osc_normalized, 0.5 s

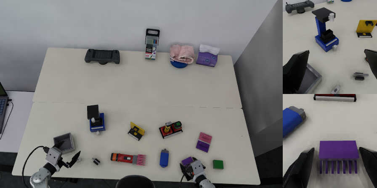R 234 -240 16, 77 39 -50, 45 -89 0, 66. L 237 294 180, 82 -45 -35, -48 -88 0, 82. Camera 26 -6 1099, 47 1 -88, 4 -100 1

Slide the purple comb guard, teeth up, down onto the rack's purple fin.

[0.000, -0.002, -0.001, -0.004, 0.004, -0.002, 0.74, 0.000, 0.000, 0.000, 0.000, 0.000, 0.000, -1.00]
